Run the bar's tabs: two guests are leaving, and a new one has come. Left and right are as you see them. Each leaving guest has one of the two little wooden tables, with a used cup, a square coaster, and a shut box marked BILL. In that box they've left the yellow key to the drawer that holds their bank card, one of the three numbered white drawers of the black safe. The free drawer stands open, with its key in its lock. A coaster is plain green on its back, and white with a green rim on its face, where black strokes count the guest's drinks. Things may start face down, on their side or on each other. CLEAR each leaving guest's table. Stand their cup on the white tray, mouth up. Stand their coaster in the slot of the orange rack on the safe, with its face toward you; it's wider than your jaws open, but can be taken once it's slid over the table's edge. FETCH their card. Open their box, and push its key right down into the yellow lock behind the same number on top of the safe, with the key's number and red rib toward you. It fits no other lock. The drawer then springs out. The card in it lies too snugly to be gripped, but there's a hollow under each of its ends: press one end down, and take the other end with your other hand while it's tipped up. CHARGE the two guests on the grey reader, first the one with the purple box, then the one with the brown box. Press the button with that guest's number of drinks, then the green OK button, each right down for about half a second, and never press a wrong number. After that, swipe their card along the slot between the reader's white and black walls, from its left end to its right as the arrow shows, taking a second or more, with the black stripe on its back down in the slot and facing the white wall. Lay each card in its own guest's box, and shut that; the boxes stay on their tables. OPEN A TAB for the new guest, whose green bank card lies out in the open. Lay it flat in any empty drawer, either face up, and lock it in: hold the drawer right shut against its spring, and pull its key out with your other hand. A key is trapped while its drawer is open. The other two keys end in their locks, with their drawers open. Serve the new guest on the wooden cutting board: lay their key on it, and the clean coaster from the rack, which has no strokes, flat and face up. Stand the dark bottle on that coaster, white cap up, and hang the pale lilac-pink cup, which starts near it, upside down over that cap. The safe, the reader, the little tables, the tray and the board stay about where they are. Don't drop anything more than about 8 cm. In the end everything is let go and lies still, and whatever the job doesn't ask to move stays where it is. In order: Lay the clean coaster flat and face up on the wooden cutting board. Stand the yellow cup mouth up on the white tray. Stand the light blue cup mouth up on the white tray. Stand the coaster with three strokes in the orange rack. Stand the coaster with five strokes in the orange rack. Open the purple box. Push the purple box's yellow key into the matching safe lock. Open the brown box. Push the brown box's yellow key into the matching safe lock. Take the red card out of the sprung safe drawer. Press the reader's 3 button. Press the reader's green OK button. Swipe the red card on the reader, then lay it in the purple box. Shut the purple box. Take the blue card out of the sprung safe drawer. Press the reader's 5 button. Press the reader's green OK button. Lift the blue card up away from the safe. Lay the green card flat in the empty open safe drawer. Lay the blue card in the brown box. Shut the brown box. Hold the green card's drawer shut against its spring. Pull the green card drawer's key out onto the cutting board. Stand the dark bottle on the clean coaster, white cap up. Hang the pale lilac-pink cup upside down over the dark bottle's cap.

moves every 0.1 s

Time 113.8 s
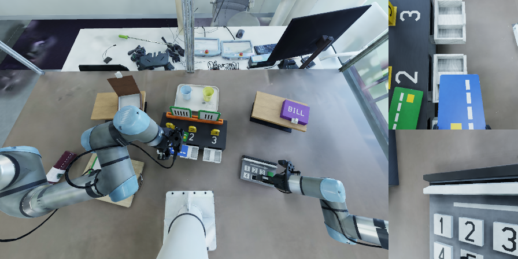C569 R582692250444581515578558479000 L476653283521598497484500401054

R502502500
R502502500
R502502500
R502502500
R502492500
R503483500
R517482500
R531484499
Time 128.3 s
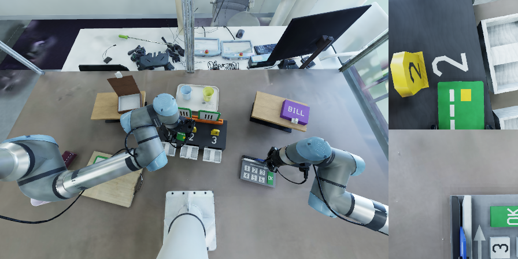C569 R600683270499600499472499404003 L477672307501600500467501405059

R535500491
R536500491
R536500491
R536500490
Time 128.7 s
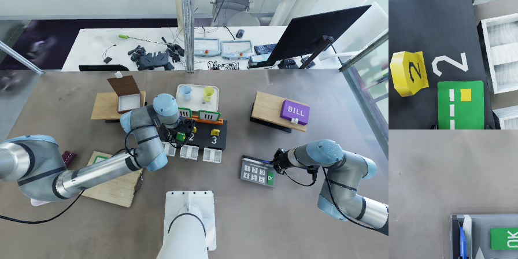C569 R608683268499600499473499404003 L477672307501600500467500405059

R536500490
R536500490
R536500491
R536500491
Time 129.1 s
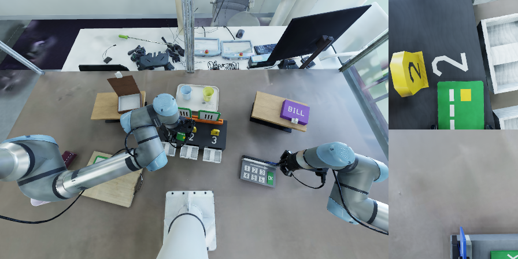C569 R616683266499600499473499404003 L477672307501600500467500405059

R536500491
R536500491
R533494491
R531487492
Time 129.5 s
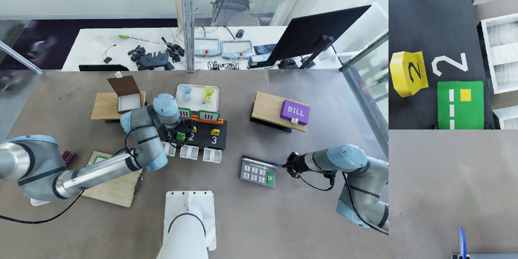C569 R624683263499600499472499404003 L477672307501600500467500405059

R524473493
R518460495
R511458497
R507459498
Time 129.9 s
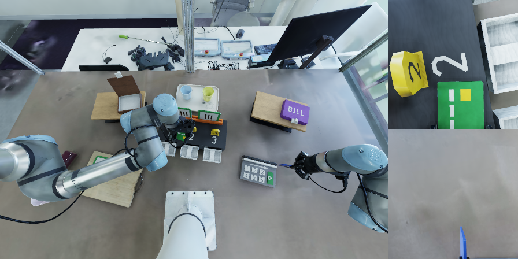C569 R629677262499600499473499404003 L477672307501600500467500405059

R504470498
R503481499
R502489499
R502495499
